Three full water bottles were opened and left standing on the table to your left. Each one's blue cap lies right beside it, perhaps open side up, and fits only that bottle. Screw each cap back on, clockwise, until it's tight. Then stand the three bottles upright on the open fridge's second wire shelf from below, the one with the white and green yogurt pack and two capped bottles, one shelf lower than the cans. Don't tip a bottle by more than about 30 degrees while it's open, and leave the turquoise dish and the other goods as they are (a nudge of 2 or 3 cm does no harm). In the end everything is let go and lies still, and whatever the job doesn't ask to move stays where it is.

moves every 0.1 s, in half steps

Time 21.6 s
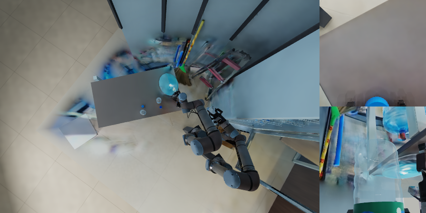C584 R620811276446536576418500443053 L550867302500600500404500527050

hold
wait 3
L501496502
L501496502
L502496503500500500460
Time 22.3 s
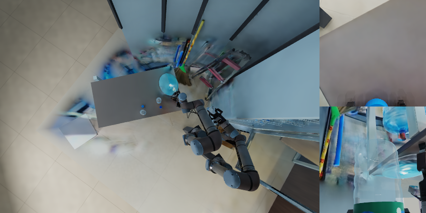C584 R620811276446536576418500443053 L550868302500600500404500527050

L501494504500500500460
L501494504500500500460
L501496504
L500498503500500500461
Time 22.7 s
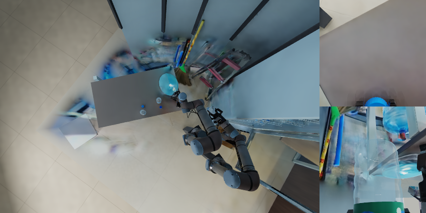C584 R620811276446536576418500443053 L550867302500600500404500527030

L501498502500500500470
L501478502500500500470
L500456500500500500470
L520416493
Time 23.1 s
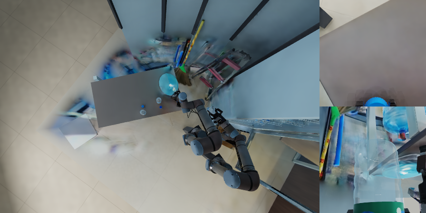C584 R620811276446536576418500443053 L550865302500600500404501527030

L539380485
L557356476
L570340469
L556374475
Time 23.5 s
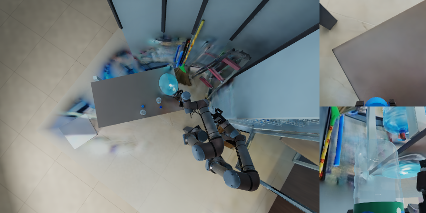C584 R620811276446536576418500443053 L556849300500600500404500527030

L559370472
L562366473
L568352470
L574340468
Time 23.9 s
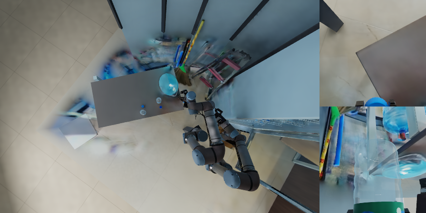C584 R620811276446536576418500443053 L563833297500600500404500527030

L559374475
L561370474
L562366473
L568352470
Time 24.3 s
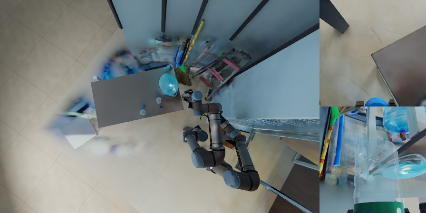C584 R620811276446536576418500443053 L571816294500600500404500527030

L574340468
L558374473
L559372472
L562368473
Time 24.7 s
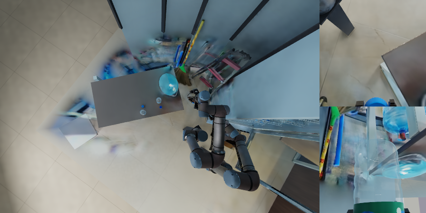C584 R620811276446536576418500443053 L578799291500600500404500527030

L550394477
L536424485
L521456489
L511478494
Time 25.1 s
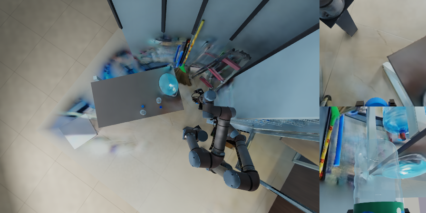C584 R620811276446536576418500443053 L583789289500600500404500527030

L505490496
L503496498
hold
hold
